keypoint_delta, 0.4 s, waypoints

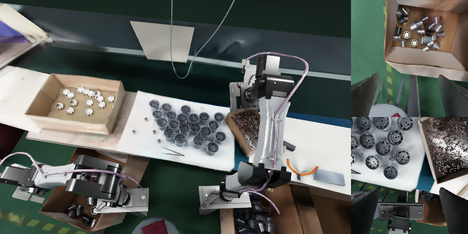R 273 614 416, -2 87 49, 100 -1 6, 87. L -529 845 164, -56 82 12, 22 0 98, 87. Camera 927, 1 86 51, 100 -2 0

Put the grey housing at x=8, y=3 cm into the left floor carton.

done
